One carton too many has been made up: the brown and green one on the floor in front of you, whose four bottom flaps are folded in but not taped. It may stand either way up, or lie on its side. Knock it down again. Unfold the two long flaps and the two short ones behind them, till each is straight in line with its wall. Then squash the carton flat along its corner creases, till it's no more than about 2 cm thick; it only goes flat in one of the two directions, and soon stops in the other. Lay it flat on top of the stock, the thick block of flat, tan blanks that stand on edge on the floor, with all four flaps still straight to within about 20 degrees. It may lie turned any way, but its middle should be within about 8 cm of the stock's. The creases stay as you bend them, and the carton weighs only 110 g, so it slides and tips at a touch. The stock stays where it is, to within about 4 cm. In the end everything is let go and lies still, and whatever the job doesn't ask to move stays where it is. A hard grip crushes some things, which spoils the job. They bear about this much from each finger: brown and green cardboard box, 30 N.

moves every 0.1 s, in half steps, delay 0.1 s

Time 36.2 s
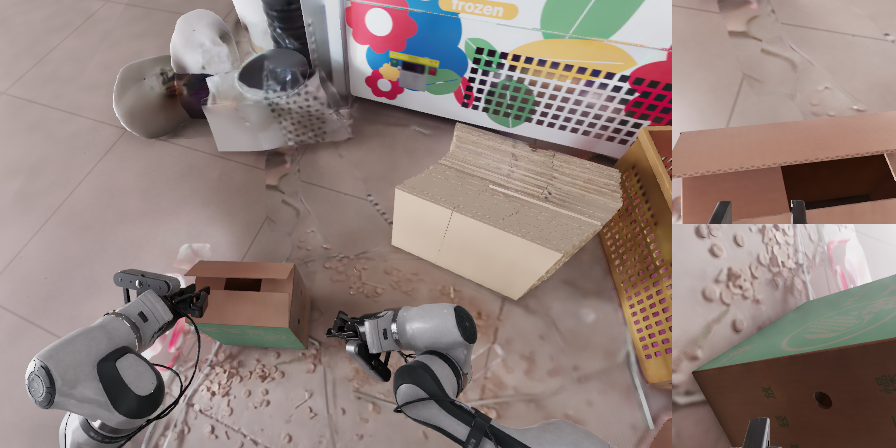C560 R468735304422561512448426543000e586674201 L402697322518574564597495478035e414638165

R502502503 L565486497497488502500
R502500503 L566490499495490504500
R501500504 L566488499495492504500
L567486500495494504500
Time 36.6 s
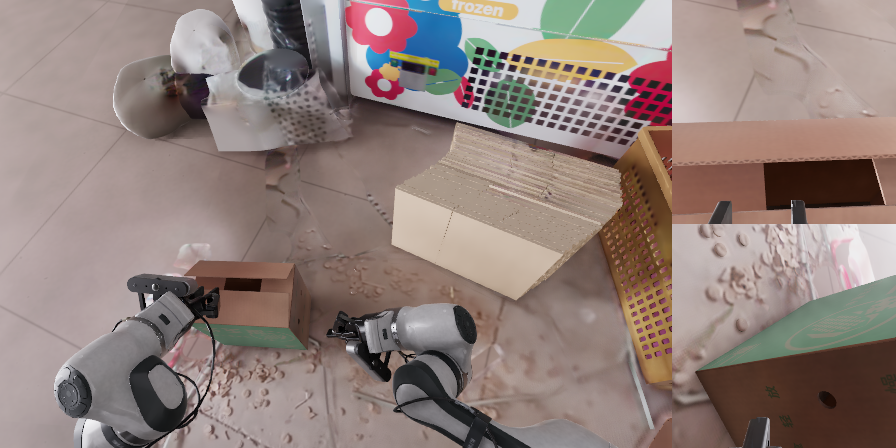C560 R468735304422562511448427543000e586674201 L406698321511575565599498487035e417645162

L564486500495496504500e522528496
L563486501494498502500e522524499
L562488500494500502500
L560492498491500501500
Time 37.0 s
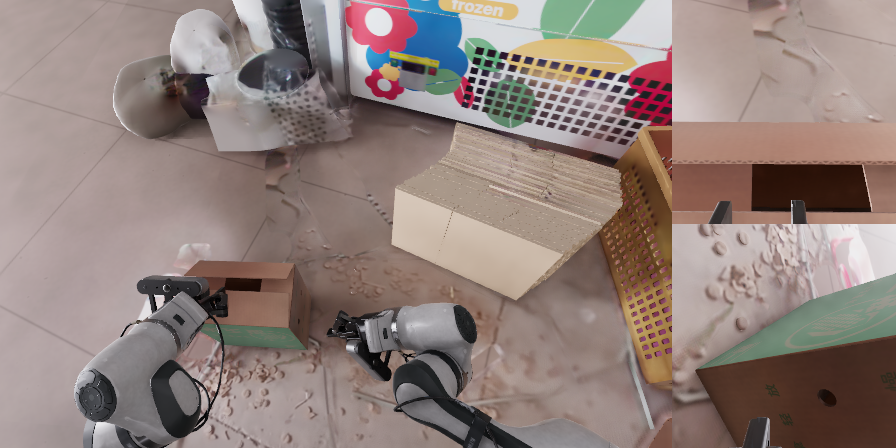C560 R468735305422562512448426543000e586674201 L409697321506574567600500491035e418650160

L558494498491500501500
L553494498490502500500
L549494499490504500500
L546496499490504500500
